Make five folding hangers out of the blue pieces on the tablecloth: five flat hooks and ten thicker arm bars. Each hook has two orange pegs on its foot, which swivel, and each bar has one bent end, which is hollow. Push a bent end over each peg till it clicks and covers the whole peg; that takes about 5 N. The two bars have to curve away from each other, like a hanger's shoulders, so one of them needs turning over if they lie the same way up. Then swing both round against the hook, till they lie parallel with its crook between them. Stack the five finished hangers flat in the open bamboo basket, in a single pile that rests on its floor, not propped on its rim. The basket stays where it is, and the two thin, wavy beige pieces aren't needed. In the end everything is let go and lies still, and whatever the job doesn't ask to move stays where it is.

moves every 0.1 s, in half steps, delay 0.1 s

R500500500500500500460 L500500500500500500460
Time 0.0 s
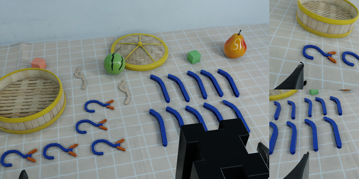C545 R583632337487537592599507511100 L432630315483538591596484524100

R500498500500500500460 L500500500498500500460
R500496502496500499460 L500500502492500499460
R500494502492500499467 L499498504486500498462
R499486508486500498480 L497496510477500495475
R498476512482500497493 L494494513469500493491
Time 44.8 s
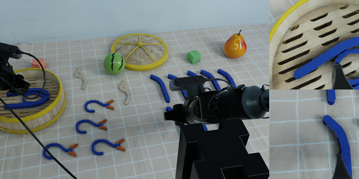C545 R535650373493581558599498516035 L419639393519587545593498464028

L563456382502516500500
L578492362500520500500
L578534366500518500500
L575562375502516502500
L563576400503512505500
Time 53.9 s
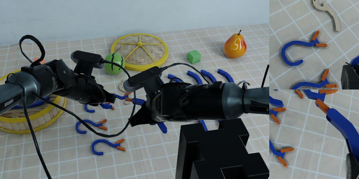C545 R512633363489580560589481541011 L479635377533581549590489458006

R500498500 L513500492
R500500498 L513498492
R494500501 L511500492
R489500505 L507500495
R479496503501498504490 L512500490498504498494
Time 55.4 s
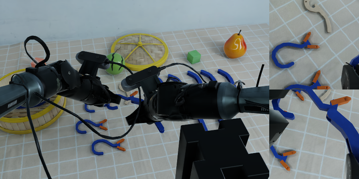C545 R510633363490580560590482539011 L483635376535580549589488456006

R486496498501494504490 L505502491496504499495
R498500498500498500490 L492502499498502502495
R510504499498502498490 L481502505500498502495
R512504500 L481502503
R512504500 L484502502
R507502497 L488502500
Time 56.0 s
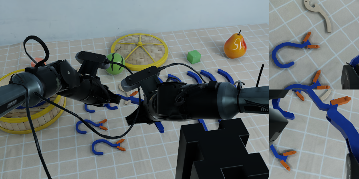C545 R510633363489580560590483539011 L482635376535580548589488456006

R502502498 L492502499
R498500500 L494502499
R496500499500498500490 L498502498
hold
L496502497
L494500499
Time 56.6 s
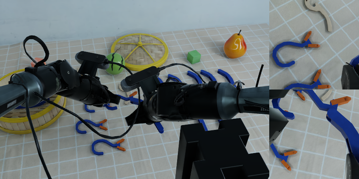C545 R510633363489580559590483539011 L482635376534581548589488457006

L494500499
L494500499
L496500497
hold
hold
hold
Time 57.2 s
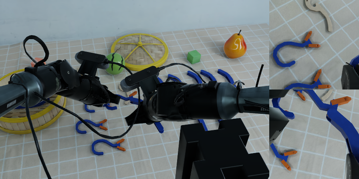C545 R510633363489580559590482540011 L482635376534581548589488457006

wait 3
R500500500500500500521
R498500500500500500521 L500502498
R498500500500500500516
hold
R501488492
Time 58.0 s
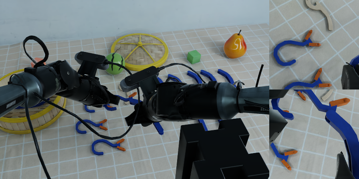C545 R510633363489580559590482540031 L482635376534581548589489456006

R502476484
R513462482496502499500
R523448481494502499500
R553460508480504495500
R580478532471506492500 L502498498498500498495
